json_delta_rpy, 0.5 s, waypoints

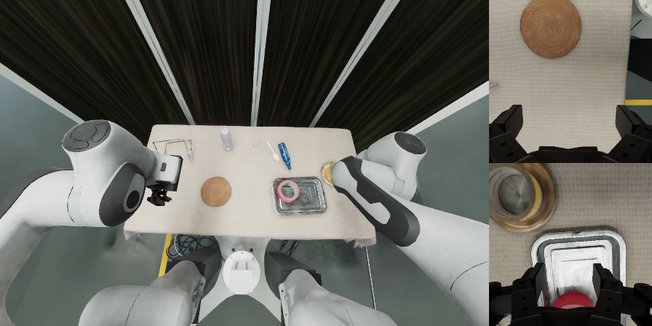R 423 -370 190, 0 -1 -100, -100 -3 0, 46. L 333 260 306, 1 0 -100, -100 -1 -1, 85. Camera 205 2 864, 38 3 -93, 7 -100 0

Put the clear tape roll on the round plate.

{"done": true}
